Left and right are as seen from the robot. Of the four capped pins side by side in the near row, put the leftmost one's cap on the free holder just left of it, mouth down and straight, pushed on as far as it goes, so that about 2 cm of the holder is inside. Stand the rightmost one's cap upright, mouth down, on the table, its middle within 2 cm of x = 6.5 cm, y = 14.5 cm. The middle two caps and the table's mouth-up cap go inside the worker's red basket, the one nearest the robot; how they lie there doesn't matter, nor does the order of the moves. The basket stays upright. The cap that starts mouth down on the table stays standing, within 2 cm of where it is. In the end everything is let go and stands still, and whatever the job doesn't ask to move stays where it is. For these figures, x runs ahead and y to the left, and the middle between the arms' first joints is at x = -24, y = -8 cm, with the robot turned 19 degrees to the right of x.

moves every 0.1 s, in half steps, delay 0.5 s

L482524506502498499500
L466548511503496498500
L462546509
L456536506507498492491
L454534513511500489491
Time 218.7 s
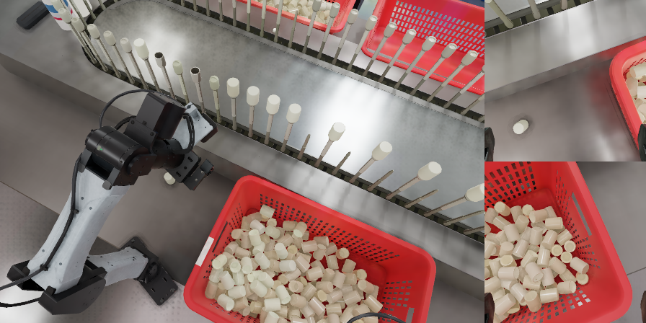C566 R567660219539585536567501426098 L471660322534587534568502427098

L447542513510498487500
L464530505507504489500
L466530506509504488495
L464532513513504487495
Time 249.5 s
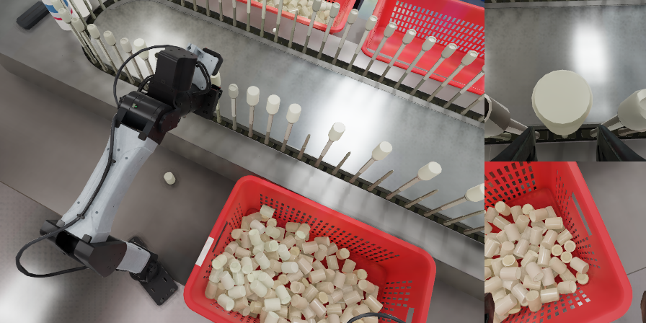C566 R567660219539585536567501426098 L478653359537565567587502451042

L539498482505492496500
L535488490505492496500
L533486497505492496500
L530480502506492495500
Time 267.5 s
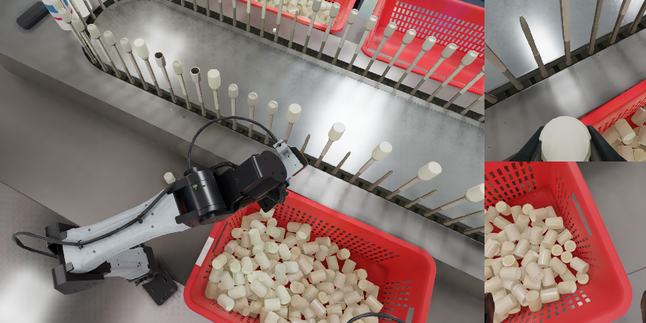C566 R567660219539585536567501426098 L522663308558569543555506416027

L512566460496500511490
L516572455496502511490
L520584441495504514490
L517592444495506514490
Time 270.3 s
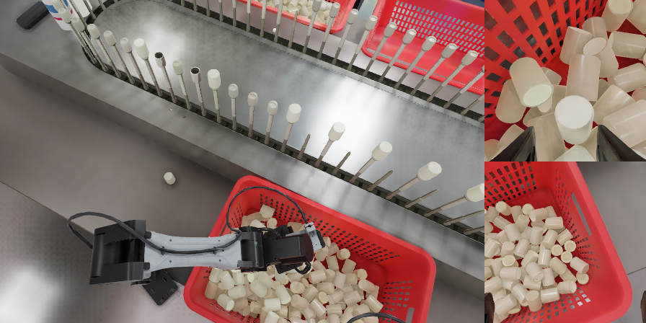C566 R567660219539585536567501426098 L533713279550585518530503405042

L499416531501502492500
L495448514501504494500
L498464507
L497480502
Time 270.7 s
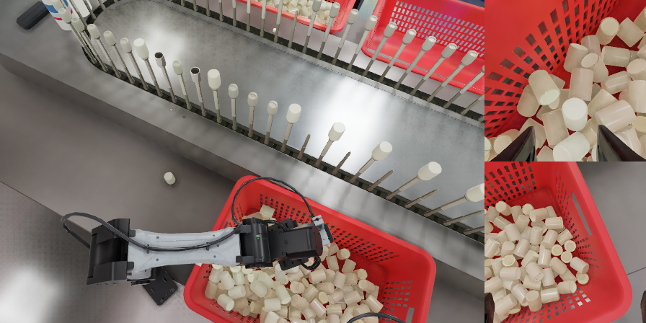C566 R567660219539585536567501426098 L534694282550584518531502405042

L497484500
L497488500
L496490498
L497490500
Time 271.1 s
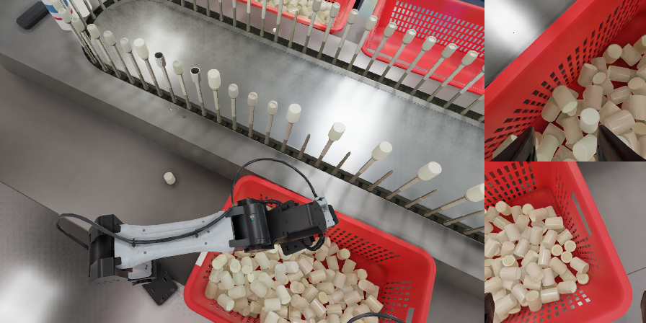C566 R567660219539585536567501426098 L535685287552583518531501405042

L497490500
L497490500
L496490498
L497490500
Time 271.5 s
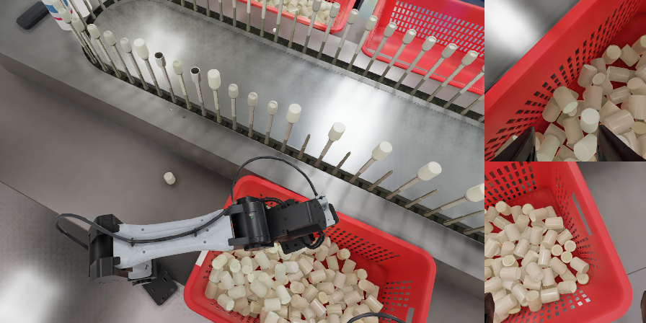C566 R567660219539585536567501426098 L535684287553583518530501405042

L497490500
L497490500
L497490500
L497490500
L497490500
L497490500
L497490500
L497490500
L497490500
L497490500
L499492498
L499496498
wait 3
L485498519504494499500
L468498540508488497500
L455486560509482493500
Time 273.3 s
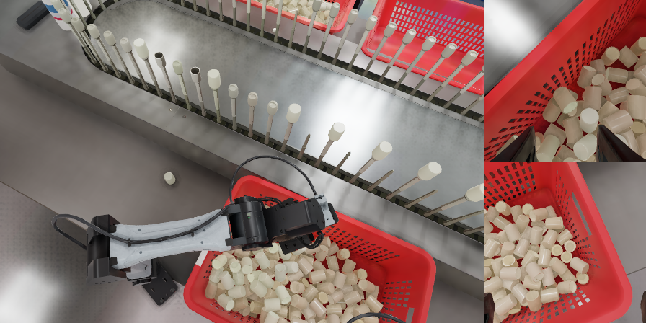C566 R567660219539585536567501426098 L535683287554582518530501405042

L450486566509480493500
L456492567511480494500
L456494567512480496500
L454496568510480497500
L454494568510480497500
L455492570511480494500
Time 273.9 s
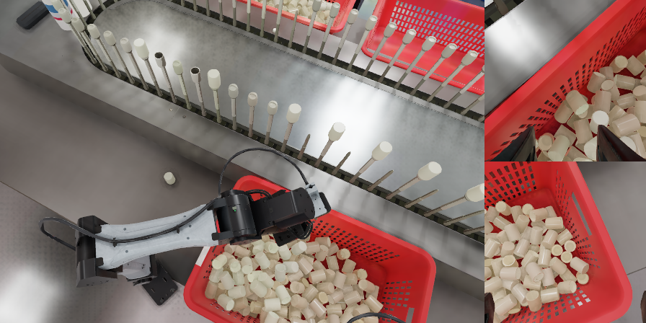C566 R567660219539585536567501426098 L530676294559577524537501407042

L457492569509480493500
L459496565506482495500
L465474573510480490500
L471450583514476482500
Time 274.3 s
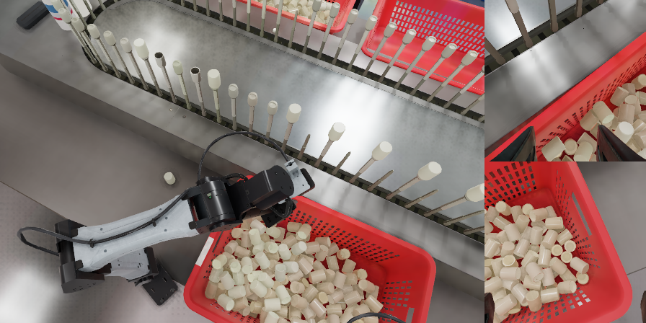C566 R567660219539585536567501426098 L523669305562571534547501412042

L490440589509482488500
L506432589503490498500
L523452568
L534488547496502505500
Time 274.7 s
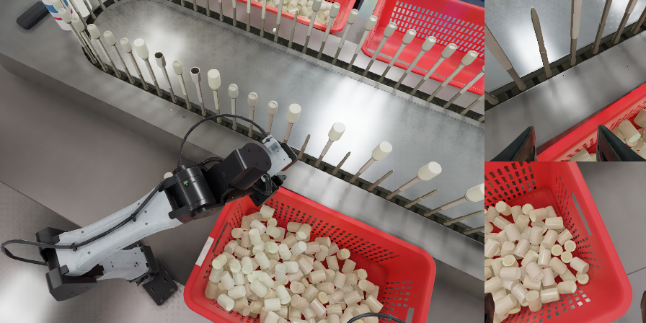C566 R567660219539585536567501426098 L516662318563563545557502418042

L531512524495504506500
L523514517495504506500
L517518512496502505500
L514520512
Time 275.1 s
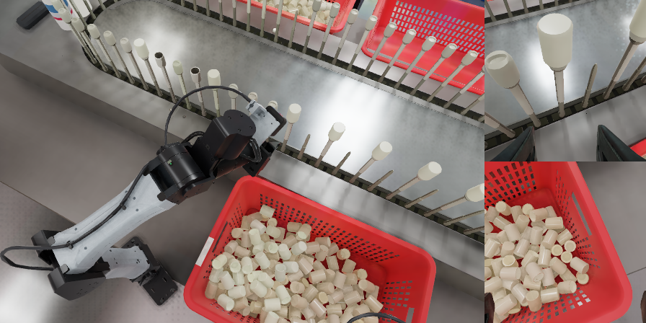C566 R567660219539585536567501426098 L514647332562556555565502424042

L513524510496502505500
L515524509496502505500
L513522510
L513524510496500505500
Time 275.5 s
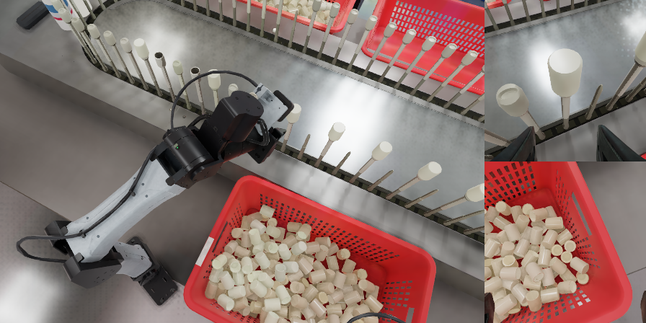C566 R567660219539585536567501426098 L516646334562557554564502423042

L513524510496500505500
L513526510496500505500
L513526510496500505500
L513526510496500505500
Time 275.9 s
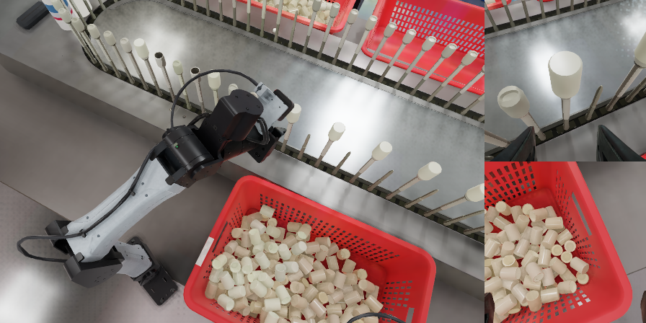C566 R567660219539585536567501426098 L516645334562557553564502423042

L513526510496500505500
L513526510496500505500
L512522509
L506514505
L504504502
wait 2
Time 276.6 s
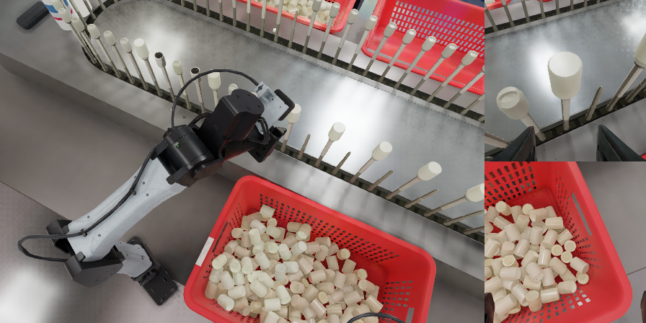C566 R567660219539585536567501426098 L517647335562558553564502423042

L513500510
L523498520
L537498532
L544498537
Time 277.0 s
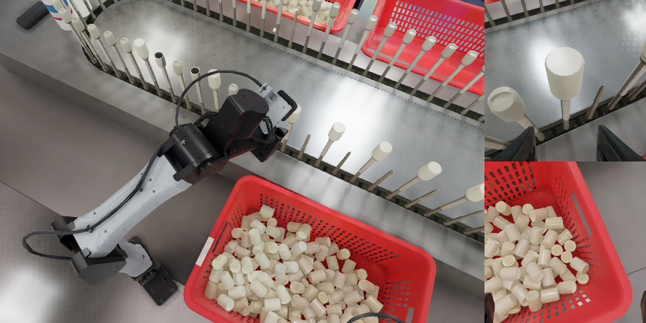C566 R567660219539585536567501426098 L517648335561560552564502423042

L539500533
L532502528
L519502518
L511500514
L503500508498500501473
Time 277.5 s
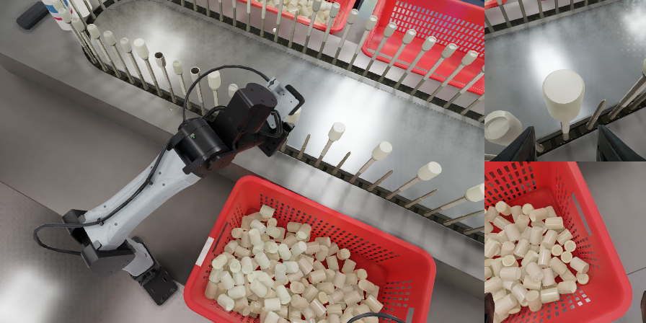C566 R567660219539585536567501426098 L523648340561559553564502423042

L501500504498500501473
L500502500498500501487
L500504500498500501489
L500504500498500501489
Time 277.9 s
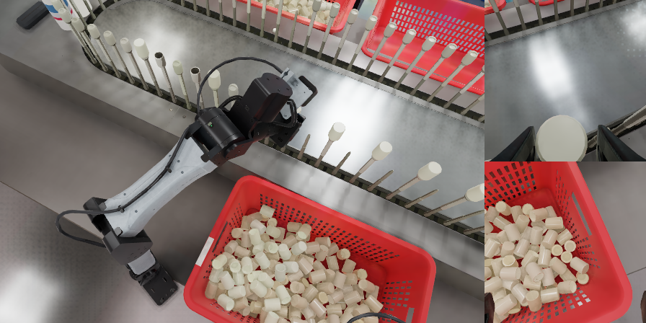C566 R567660219539585536567501426098 L528648343561559553564502423042

L500504500498500501489
L500480500500500497490
L501454502504500495490
L492432493507502489490
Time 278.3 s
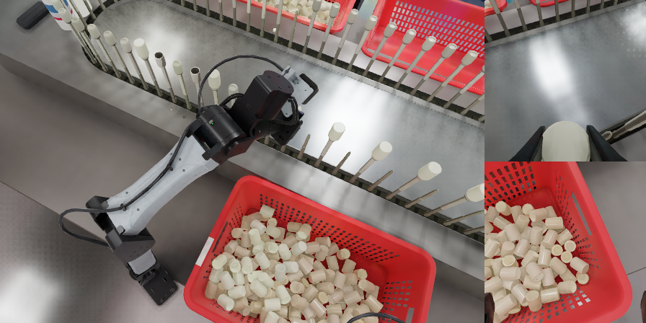C566 R567660219539585536567501426098 L528648344561559553564502423027

L483424485509502488490
L461462467504504495490
L446488453502504499490
L432510441498506501490
L428520447500506500490
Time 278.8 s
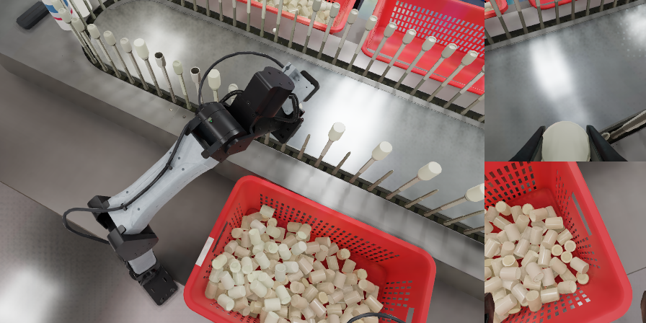C566 R567660219539585536567501426098 L528642344562557554564502423027

L427534455500508500490
L427548461498508501490
L450540468497506502490
L455544471498508501490
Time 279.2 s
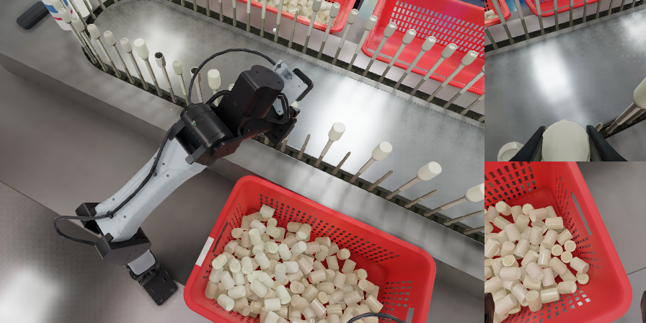C566 R567660219539585536567501426098 L521639338563557553563502422027

L453556476498508501490
L439572477497508502490
L456552479498508501490
L459552476500510500490
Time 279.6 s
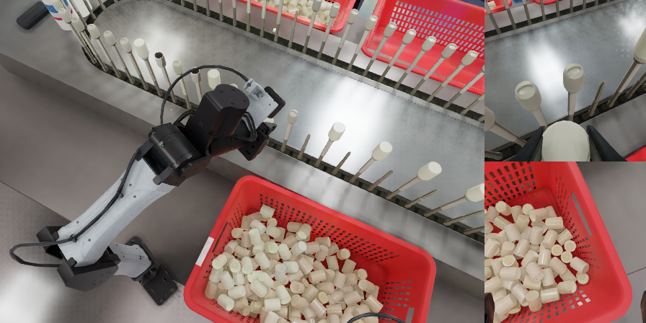C566 R567660219539585536567501426098 L510644333564557552562502421027

L456560476500510500490
L444574473497510502490
L459554476498510501490
L460554475499510498490
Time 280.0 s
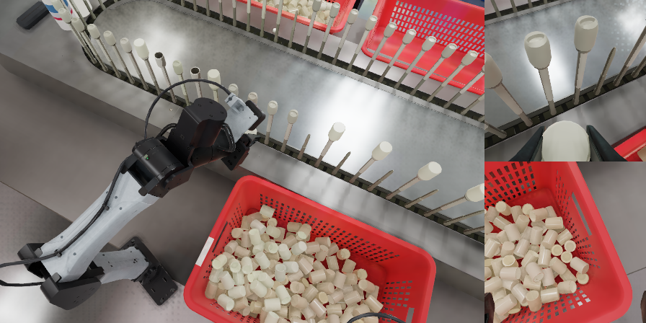C566 R567660219539585536567501426098 L501652331564558550561502421027

L458562475499512498490
L447576470497512500490
L465556474498512501490
L466556473500512500490
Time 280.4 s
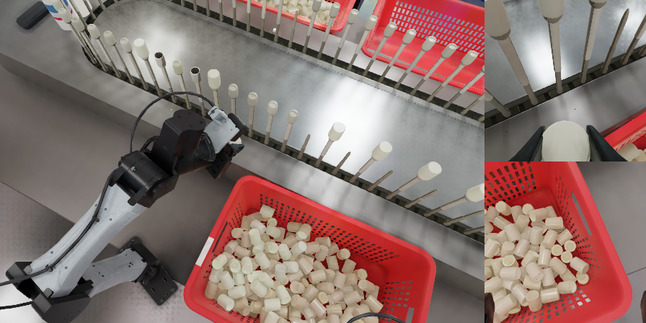C566 R567660219539585536567501426098 L493661329565558549559502419027

L462562474499512498490
L450576471497512500490
L468556474499512498490
L471556472499514498490
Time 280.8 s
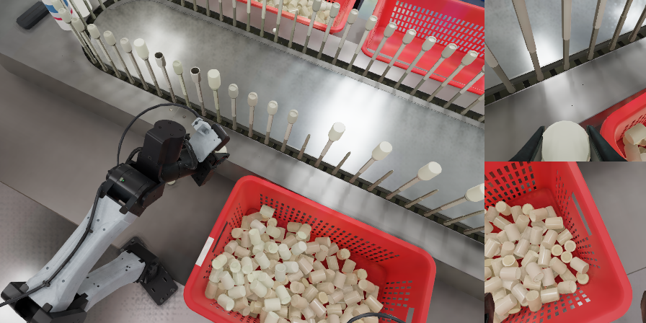C566 R567660219539585536567501426098 L485669328566558547558501418027

L464562470499514498490
L454576467496514498490
L470562468496516498490
L473564465498518497490
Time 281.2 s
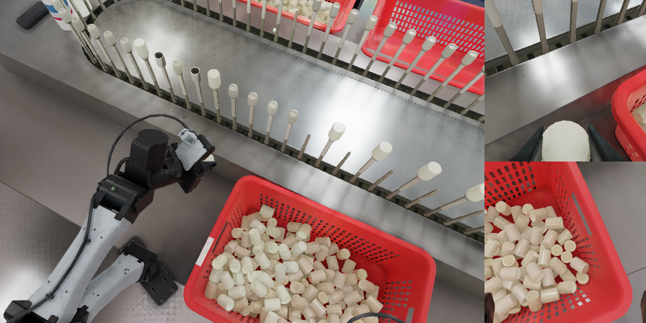C566 R567660219539585536567501426098 L477678326566559546557500418027

L470568465500516497490
L461580462498516497490
L479558466500516497490
L487560470502518496490
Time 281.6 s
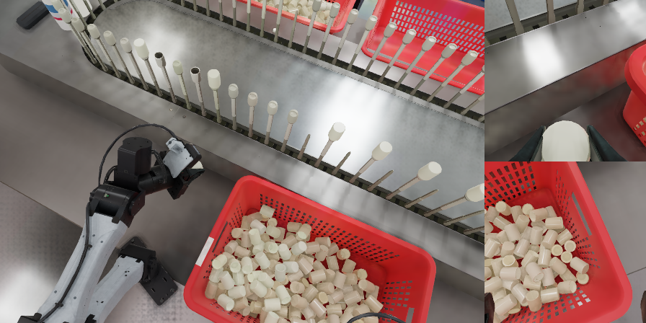C566 R567660219539585536567501426098 L469686324567560544556499417027

L488572469502518496490
L481590466499516496490
L492564473502514496490
L501564472504514495490
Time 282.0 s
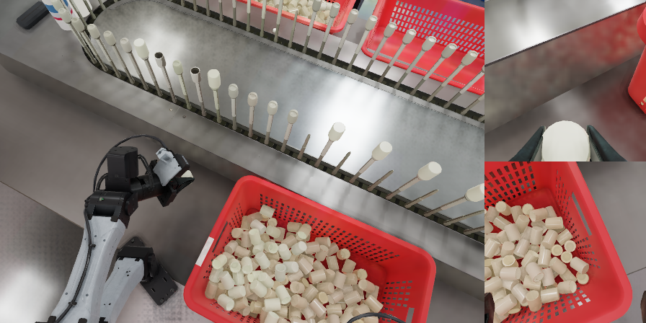C566 R567660219539585536567501426098 L462695322568560542554499416027

L504574472504514495490
L502592463499512496490
L504570466496510495490
L506568465496510495490
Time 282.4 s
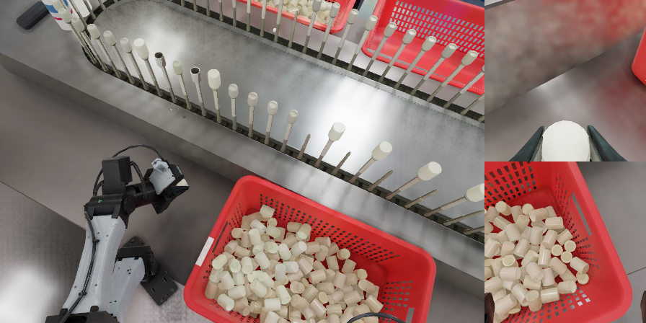C566 R567660219539585536567501426098 L458706319569561539550497414027

L507574469501510494490
L509576465498508494490
L512568463494506495490
L511550471498504494490
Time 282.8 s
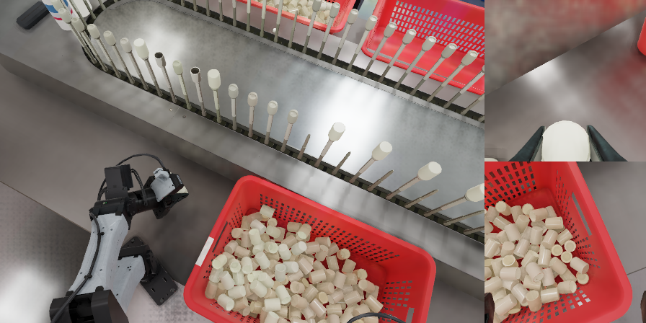C566 R567660219539585536567501426098 L457717316571561537547498412027

L509544473495504494490
L511532469492504493539
L511522471494502495539
L509518473495500496524
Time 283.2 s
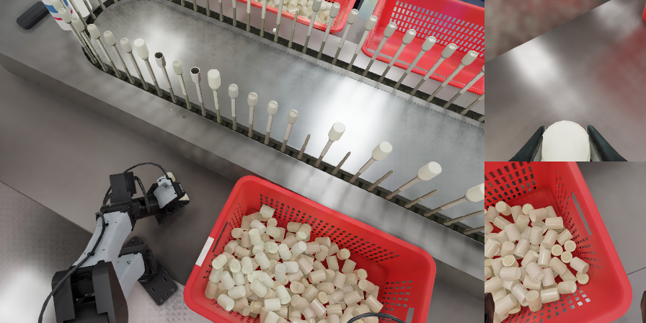C566 R567660219539585536567501426098 L456727315571560536545501411027

L507514477
L507514477495500496500
L507512477495502496500
L506478488498502497500
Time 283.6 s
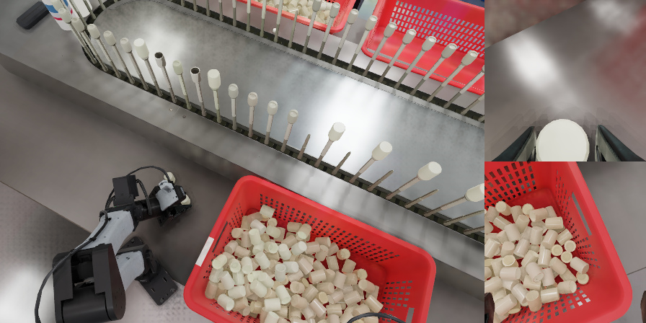C566 R567660219539585536567501426098 L457730315572559535544500410064

L503444498502500499500
L495402509510500500500
L485378514516500501500
L486398505512502499500
L491420505513504500500
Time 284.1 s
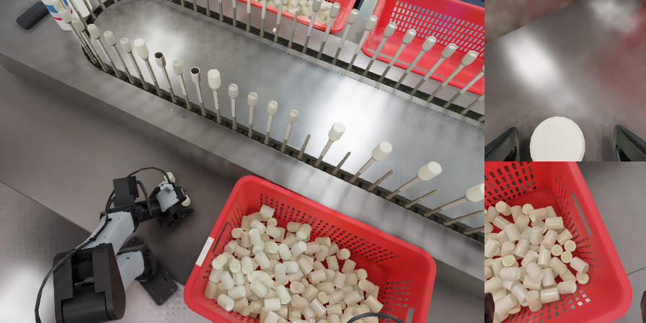C566 R567660219539585536567501426098 L457731313573560533544497410065

L498448501512506499500
L500464500510504497500
L502478499508504497500
L504484499506502495500
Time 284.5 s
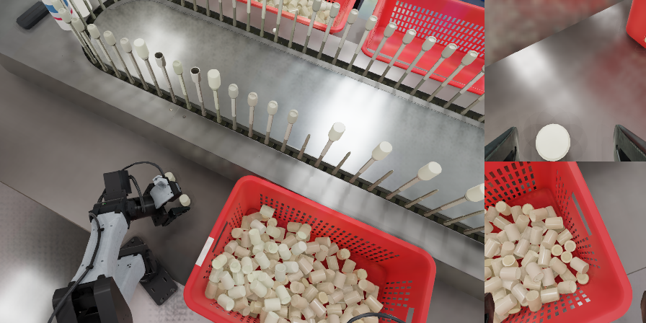C566 R567660219539585536567501426098 L455715313572561534545497411065

L506488501506502495500
L507490499506502495500
L508490497504502495500
L508490497504502495500
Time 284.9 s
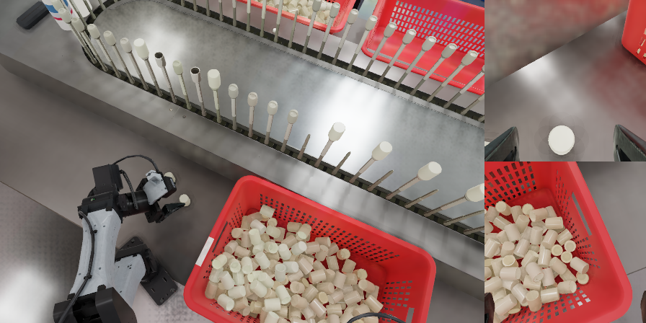C566 R567660219539585536567501426098 L454709314572561535544499410065

L508490497504502495500
L506490498504502495500
L506490498504502495500
L504492499505502496500
L504492499
L504492499
L504492499
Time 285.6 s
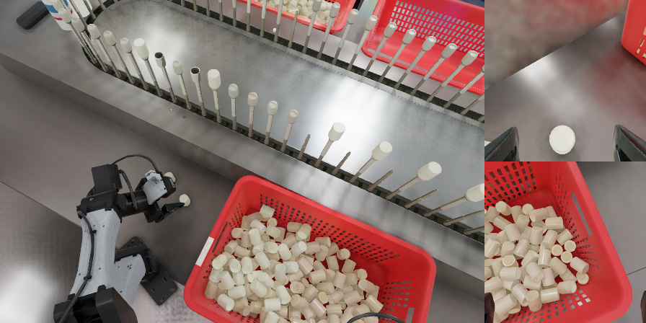C566 R567660219539585536567501426098 L454709314572560535544500410065

L504492499
L504492499
L504494499
L502498499
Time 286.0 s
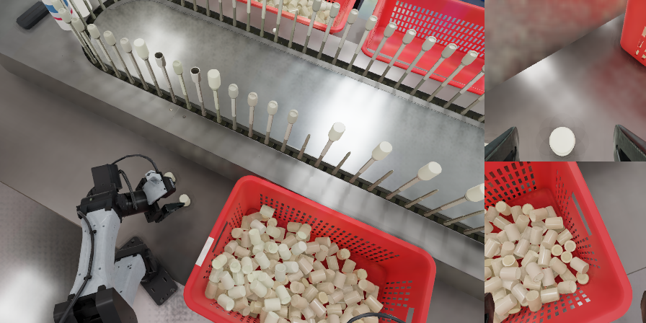C566 R567660219539585536567501426098 L454708314572560535543500410065

L502500499
hold
hold
hold
hold
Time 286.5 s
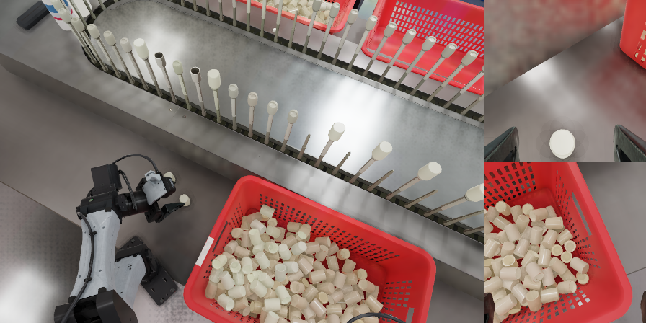C566 R567660219539585536567501426098 L454707314573559536543501410065

hold
hold
hold
hold
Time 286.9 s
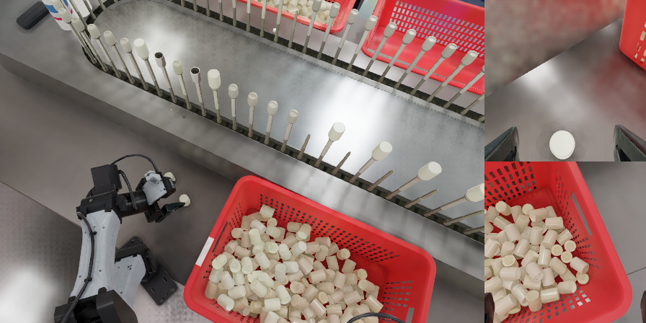C566 R567660219539585536567501426098 L454707314573558536543501410065

hold
hold
hold
hold
